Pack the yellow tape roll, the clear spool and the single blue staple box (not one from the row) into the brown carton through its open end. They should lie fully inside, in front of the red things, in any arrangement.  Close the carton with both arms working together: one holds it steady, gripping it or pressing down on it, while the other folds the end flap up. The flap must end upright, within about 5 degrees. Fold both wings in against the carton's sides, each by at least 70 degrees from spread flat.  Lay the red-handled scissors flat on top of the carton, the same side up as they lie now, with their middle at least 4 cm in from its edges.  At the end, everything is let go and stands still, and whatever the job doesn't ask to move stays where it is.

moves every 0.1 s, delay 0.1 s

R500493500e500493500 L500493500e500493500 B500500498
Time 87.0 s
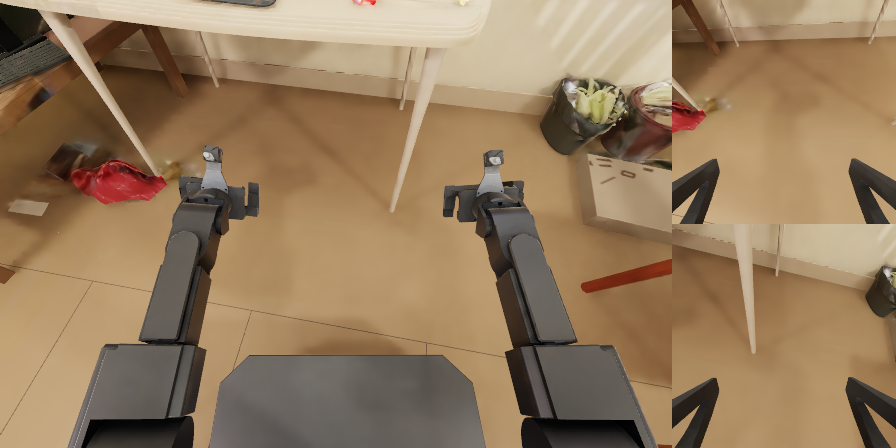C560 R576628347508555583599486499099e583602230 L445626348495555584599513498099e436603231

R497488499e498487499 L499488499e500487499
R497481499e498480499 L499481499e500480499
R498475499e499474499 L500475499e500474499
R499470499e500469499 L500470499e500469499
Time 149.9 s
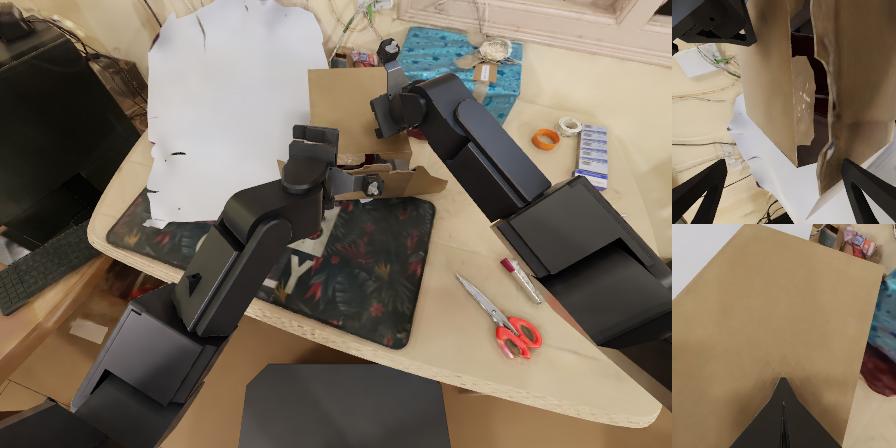C560 R518605374466569563587499549000e584586285 L492601346513544589494590456087e432604257

R499503498 L496500510
R499503498 L497498506
R499503498 L497498503
R499503498 L498498501
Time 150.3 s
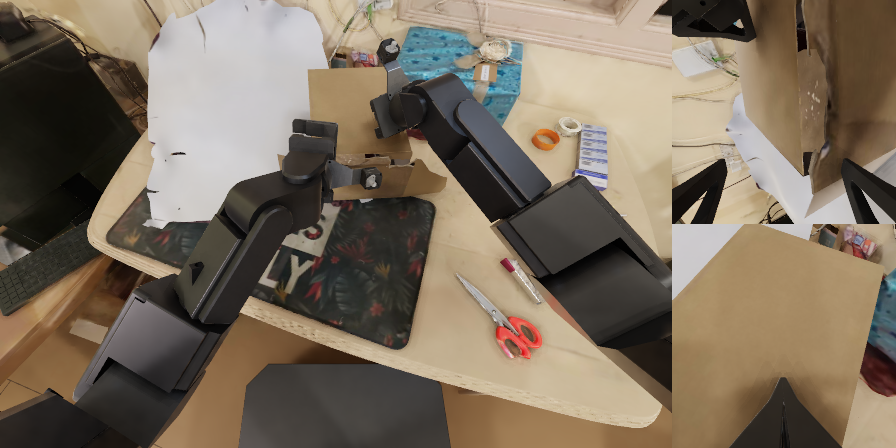C560 R518605374466569563587499549000e584586285 L492601349512545589494590456087e432603259

R499503498 L498499501
R499503498 L498499501
R499503498 L498499501
R499503498 L498499501
R499503498
R499503498
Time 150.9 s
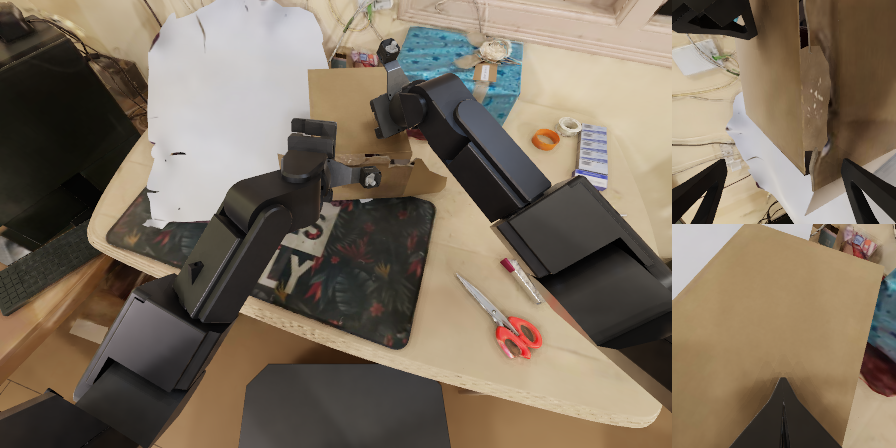C560 R518605374466569563587499549000e584586285 L491601349512544589494590456087e432604259

R499503498
R499503498
R499503498
R499503498
R500497497 L498501494
R502491496 L496502488
R506477492 L493505477
R511463492 L490509466
R521461486505501502500 L486513465499501502495
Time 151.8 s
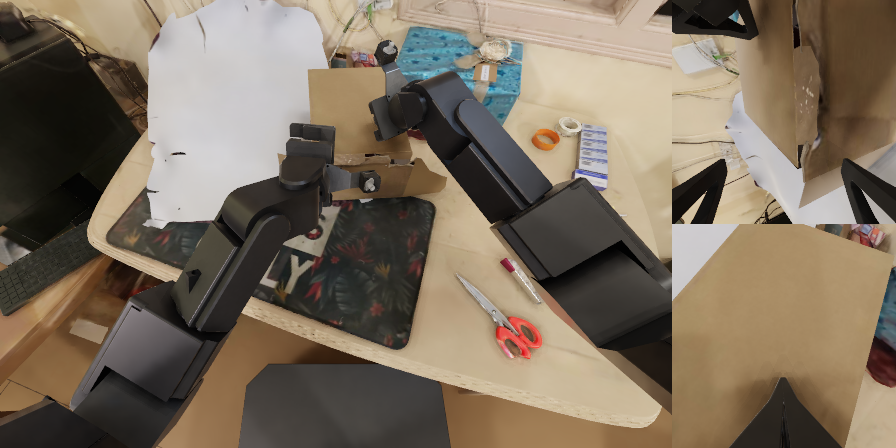C560 R517604369466573559587500550000e585586283 L490602345512544589495590456087e431604255

R534462484509503503500 L486514470499502502495
R548477469510504503500 L484517481499505502477
R551485459510504503500 L483522488498508502481
R553486454510505503500 L479527493497508503470
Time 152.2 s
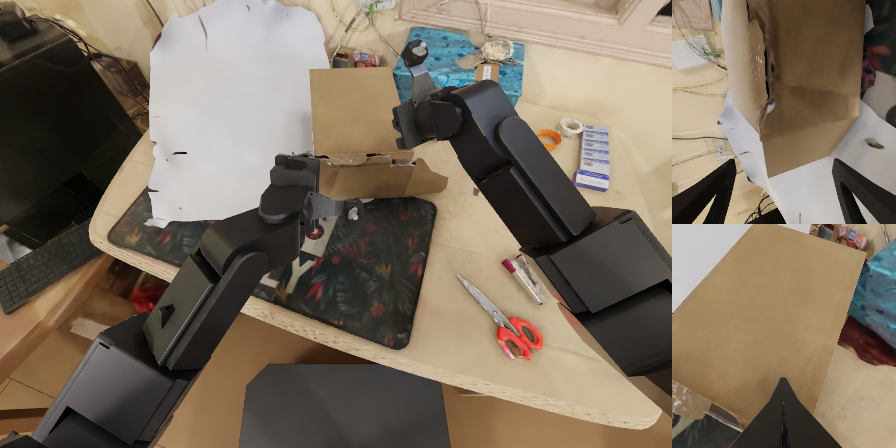C560 R527599358464568564588501548000e594589273 L485607338515545588494590456067e423604247

R551482455511505503500 L479531494497508503482
R543487463511504503500 L479537492495508504470
R537494471510503502500e527495449 L478538492495508504482
R527512487508503502500e513499462 L480535496495508504474
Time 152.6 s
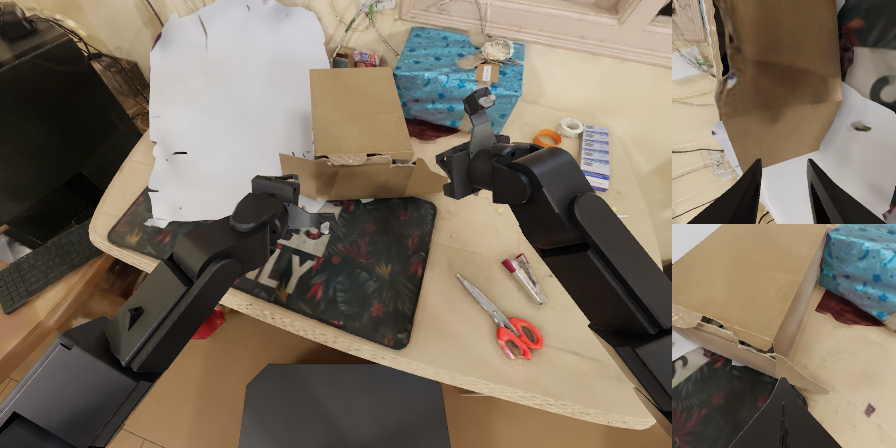C560 R543601340465560572590501543000e608591249 L478614338525545586489589456028e412599245

R521526498508504501500 L481535498495507504486
R518544507506504499500 L486530505497507503492
R516555510504505500500 L489525511498508504500
R513550515503505500500 L492520518499508504496
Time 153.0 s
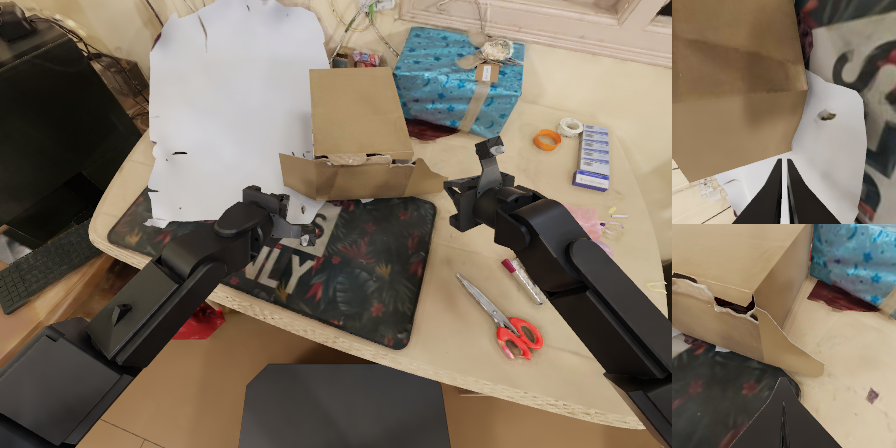C560 R549615338466552578592500540000e610593237 L474625339534549581483587454004e405595245

R506540516502503500500 L493516521500507503500
R503519528502500499500 L497515519499507503500
R504506539502498499500 L500513516498507503500
R501488551505495500500 L504506516499507503500
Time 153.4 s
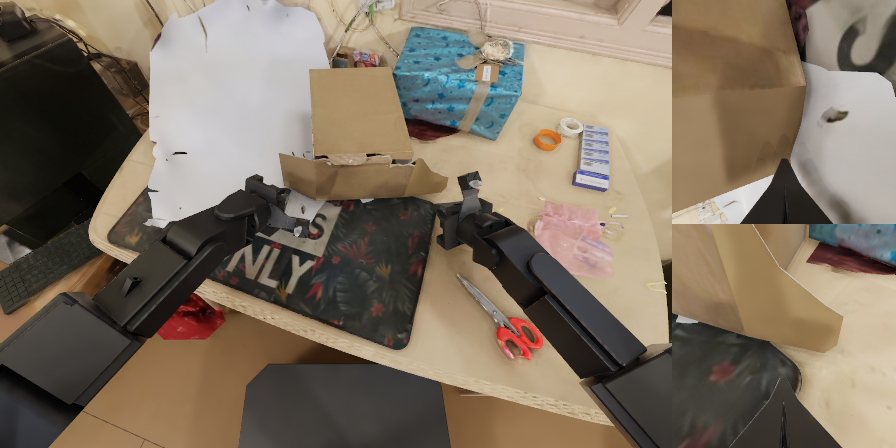C560 R550634341466553578592501539000e606596238 L474629347542549577478587456000e405593253

R499483551505492500500 L506503516500507503500
R497486543503491499500 L511503514500507502500
R495487539503491499500 L514504513500507501500
R491485535504490500500 L518504510499507501500
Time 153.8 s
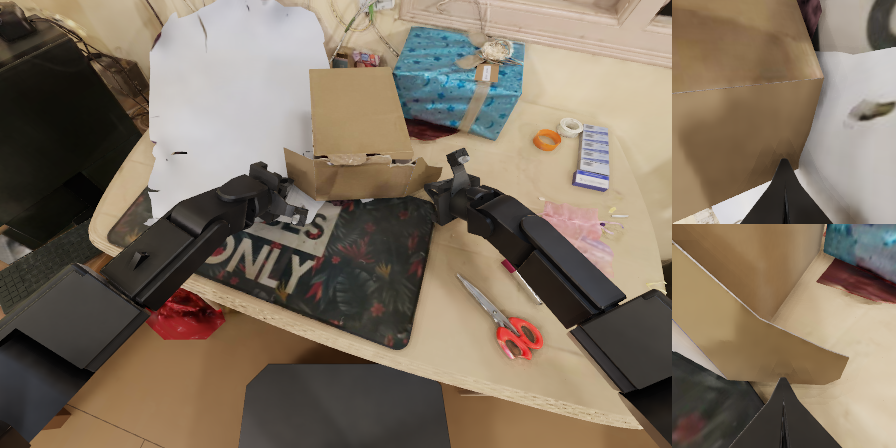C560 R546634353456552573586501551000e605593252 L476630354547549573473587459000e406590261

R487484532503490500500 L517504508499507501500
R488484527503491500500 L516502506500506501500
R488483524504492501500 L514504505500505501500
R490483521504493500500 L511503501499504501500
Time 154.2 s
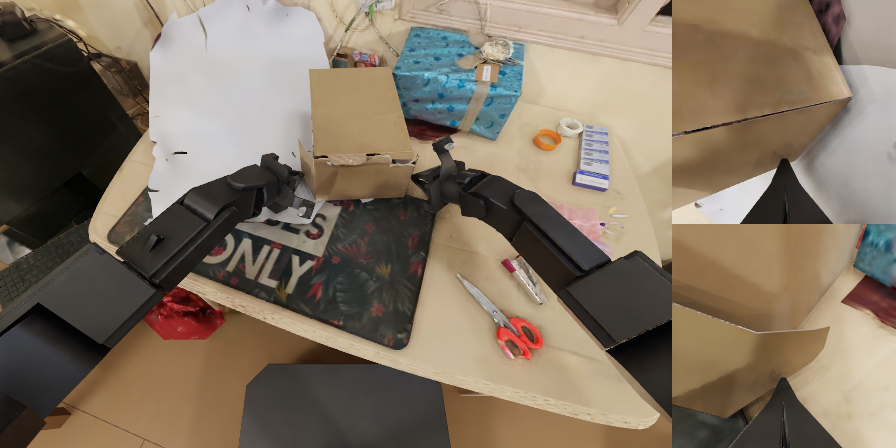C560 R540635359445552565577501564000e603590262 L481630359553549569470587461000e408589267

R492483519503495500500 L507503499
R496481517504497500500 L504502497
R500481516504500500500 L504502497
R503482515504500500500 L504502496
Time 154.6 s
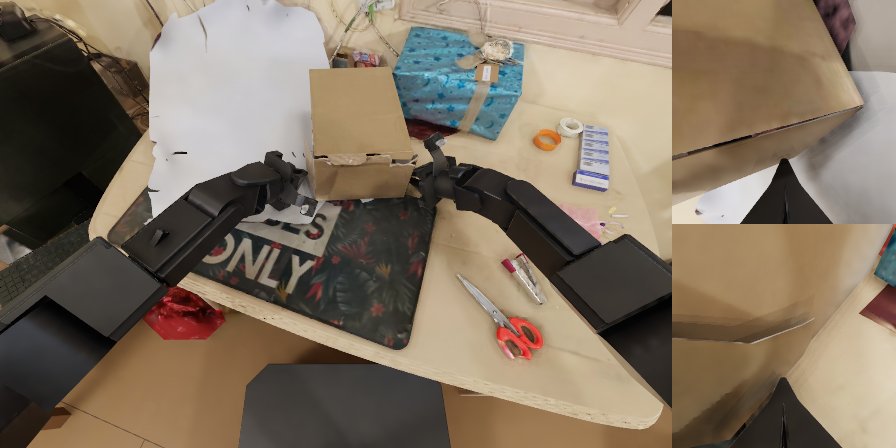C560 R537635361441553561572501569000e602589267 L482630359554550568469587461000e409589268

R502481514504500501500 L504502496
R503480515504501501500e499496505 L503501498
R502480515505501500500 L502500499
R502482512504501501500
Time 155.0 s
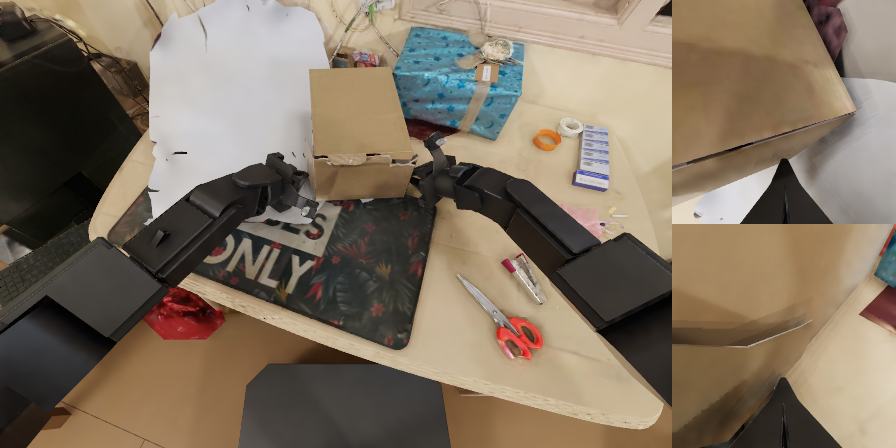C560 R537634362440552561572501569000e601588267 L483631359554550567468586461000e410589268

R501488507
R502493503
R502496502
R501497501
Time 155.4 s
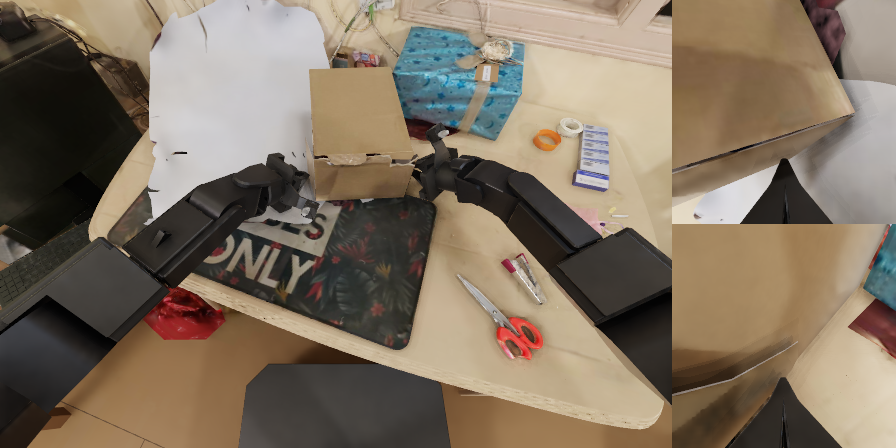C560 R537632364441551563572500569000e601588268 L483631359554550567468586461000e410589268

R501498501
R501498501
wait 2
R507499500 L494499499
R513498500 L487499498
R525496497 L476497495500499500514
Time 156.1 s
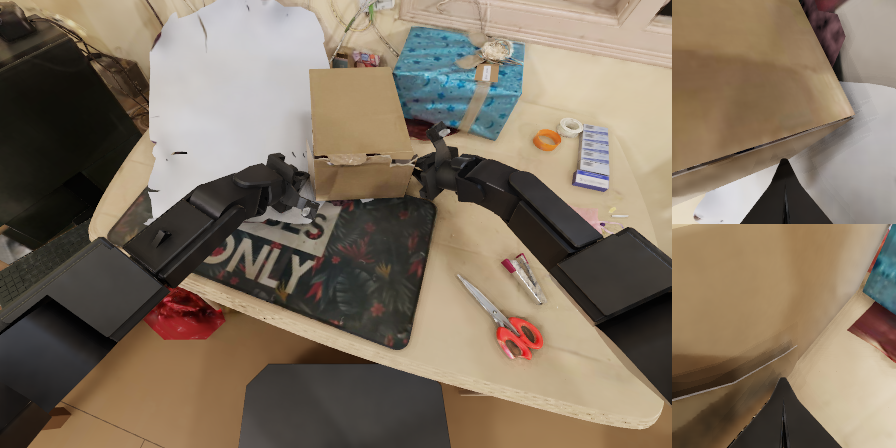C560 R537631364440550562572500570000e602588268 L483631358555550567468587461000e409588268

R538495495 L465496492500499501506
R547485483 L461488486500499501521
R545478471 L465480480500498500515
R540474454 L471472477500499499532
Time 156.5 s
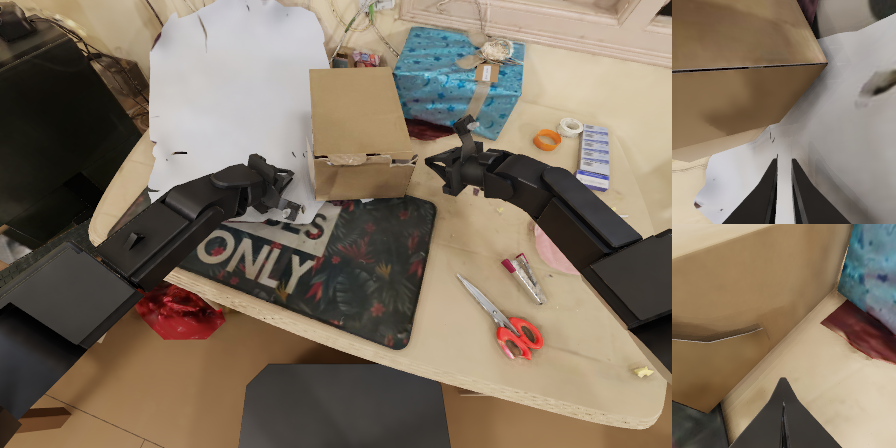C560 R549624362440549563573500569000e610584263 L473629356554551567467586461015e402585265

R539472448 L473469477501500499522
R532478438495500494514 L472468478502500500532
R526485432490500489510 L471470477501500500522
R511493425487499488520 L477477481500500500521
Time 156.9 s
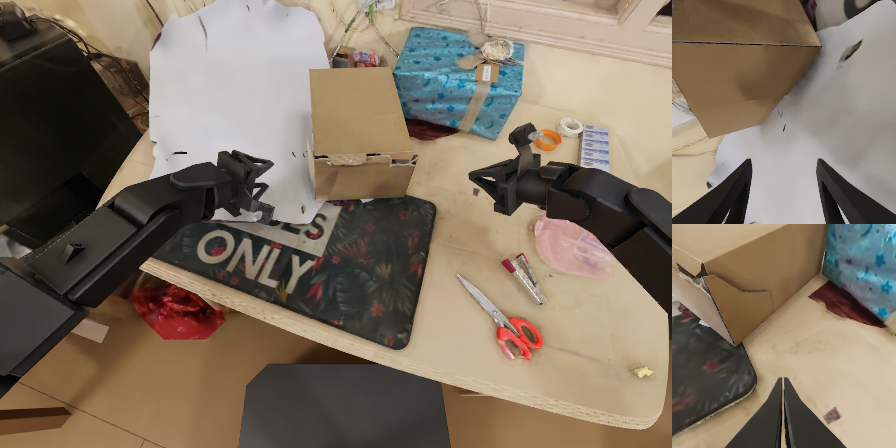C560 R564616342444556562574500567005e625576245 L464618348555550567468586461054e392580257

R505498424487499487511e522475454 L483482486500500500510
R501500422486499488517e518475457 L492490491500500500506
R501500422486500489512 L494495494
R504499424486499489517 L495499495
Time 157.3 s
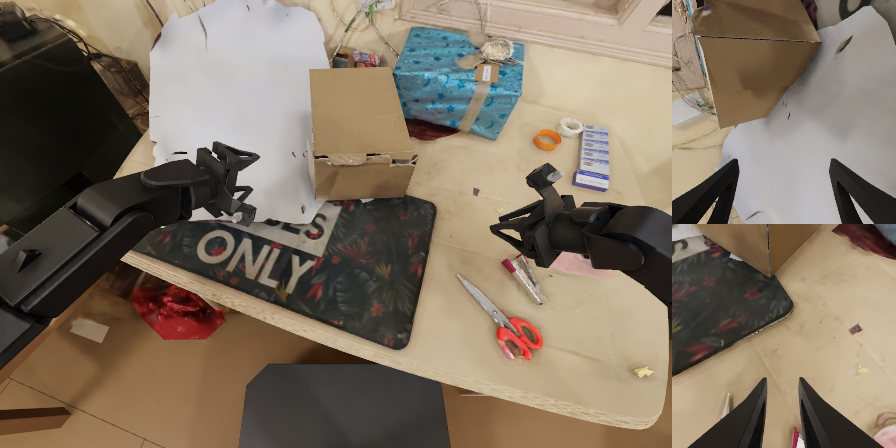C560 R568616315458575550576500564026e633567229 L460613345555550567467586462069e387576254

R504499425486499488512 L494499496
R502504438488499490514 L495499496
R499507450490499492509 L494499496
R500520472494500495505 L495499497
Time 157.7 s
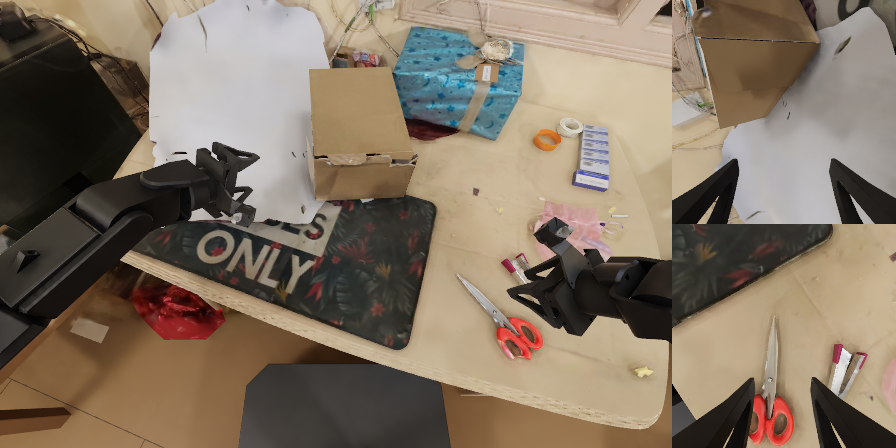C560 R570617290471588537577499563045e638557219 L459613345555551567467586462069e387576253

R496531485496498498500 L497499498
R498533492496500499500
R498527497497502501500
R500514499
